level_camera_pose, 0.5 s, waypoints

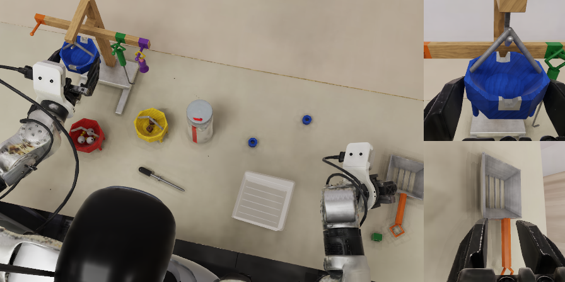R 332 939 255, 73 61 30, 67 -70 -22, 26. L -240 808 463, 25 13 96, 97 1 -25, 64. Camera 992, 0 94 35, 100 0 0
R583735314573561530567430478026 L440702366525513596597501475064

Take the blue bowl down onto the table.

R583735314573561530568430478026 L440701365526513596597500474023
